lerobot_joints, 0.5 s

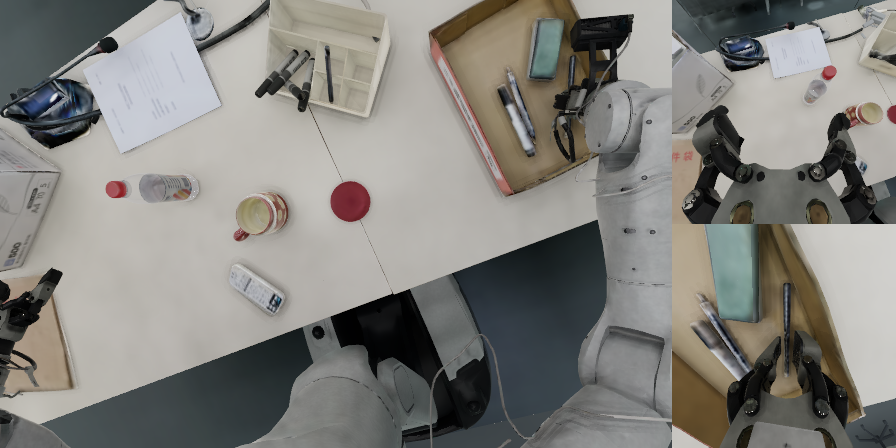R joints -82 -37 100 -74 -41 5 67, 379 -620 27, 31 -17 -93, -38 -92 4, 16. L joints 81 -49 -110 -125 36 -3 -74, 459 348 319, 78 -20 -59, -26 -96 -2, 120. Camera 349 -298 771, -3 24 -97, -39 -90 -21
{"right_j1.pos": -82.0, "right_j2.pos": -37.3, "right_j3.pos": 99.8, "right_j4.pos": -74.2, "right_j5.pos": -41.5, "right_j6.pos": 5.4, "right_j7.pos": 66.6, "right_grip.pos": 13, "left_j1.pos": 81.3, "left_j2.pos": -49.3, "left_j3.pos": -110.3, "left_j4.pos": -124.9, "left_j5.pos": 35.9, "left_j6.pos": -3.1, "left_j7.pos": -74.0, "left_grip.pos": 100}

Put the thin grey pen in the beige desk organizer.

{"right_j1.pos": -79.0, "right_j2.pos": -38.0, "right_j3.pos": 97.6, "right_j4.pos": -70.9, "right_j5.pos": -42.1, "right_j6.pos": 4.3, "right_j7.pos": 65.9, "right_grip.pos": 0, "left_j1.pos": 81.3, "left_j2.pos": -49.3, "left_j3.pos": -110.3, "left_j4.pos": -124.9, "left_j5.pos": 35.9, "left_j6.pos": -3.1, "left_j7.pos": -74.0, "left_grip.pos": 100}
